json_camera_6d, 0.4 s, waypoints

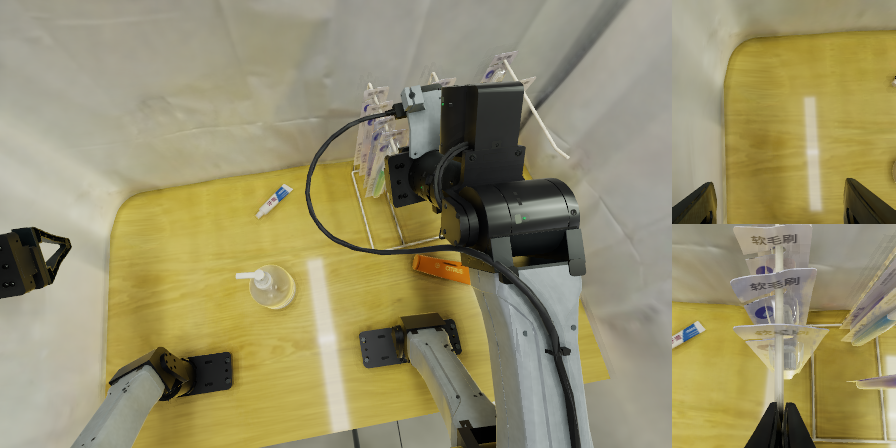R 97 -92 473, -20 -36 91, 96 -25 11, 5. L -382 32 410, -10 -19 98, 99 -15 7, 61. Camera 723, -1 -32 -95
{"right": {"position": [0.097, -0.092, 0.473], "rotation": [-0.185, -0.901, -0.393, 0.963, -0.246, 0.110], "gripper": 0.005}, "left": {"position": [-0.382, 0.032, 0.410], "rotation": [-0.132, -0.970, -0.206, 0.987, -0.149, 0.068], "gripper": 0.061}}

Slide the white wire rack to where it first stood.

{"right": {"position": [0.109, -0.090, 0.474], "rotation": [-0.203, -0.901, -0.383, 0.963, -0.254, 0.089], "gripper": 0.000}, "left": {"position": [-0.382, 0.032, 0.410], "rotation": [-0.131, -0.969, -0.207, 0.986, -0.149, 0.069], "gripper": 0.062}}
